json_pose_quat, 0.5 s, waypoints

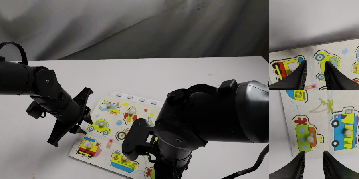R 201 -103 64, 17 -4 -98, 89 -43 17, 25. L 322 120 52, 21 -22 -95, 85 -44 29, 25. Camera 6 -37 477, 74 3 -67, 1 -100 -3
{"right": {"position": [0.201, -0.103, 0.064], "rotation": [0.063, 0.842, 0.532, 0.060], "gripper": 0.025}, "left": {"position": [0.322, 0.120, 0.052], "rotation": [0.151, 0.847, 0.509, 0.035], "gripper": 0.025}}

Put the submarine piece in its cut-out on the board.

{"right": {"position": [0.187, -0.154, 0.099], "rotation": [0.065, 0.843, 0.531, 0.048], "gripper": 0.026}, "left": {"position": [0.321, 0.180, 0.097], "rotation": [0.148, 0.851, 0.502, 0.035], "gripper": 0.026}}
